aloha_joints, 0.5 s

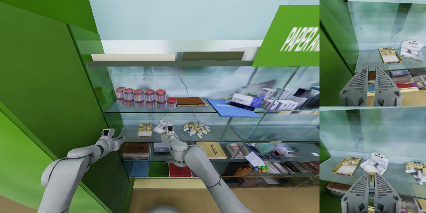R joints -54 -13 -30 -129 35 -56 -44, 573 -18 92, 83 14 -54, 16 -99 0, 20. L joints 72 8 -17 -145 -1 69 -22, 521 302 98, 80 -8 -59, -10 -99 0, 25. Base. Camera 58 25 638, 87 0 -50, -1 -100 0
[1.258, 0.141, -0.288, -2.528, -0.014, 1.207, -0.382, 0.21, -0.936, -0.221, -0.525, -2.246, 0.619, -0.971, -0.774, 0.16, 0.000, 0.000, 0.000]

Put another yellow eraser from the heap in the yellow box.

[1.258, 0.141, -0.288, -2.528, -0.014, 1.207, -0.382, 0.21, -0.793, 0.019, -0.717, -1.993, 0.440, -0.915, -0.772, 0.12, 0.000, 0.000, 0.000]
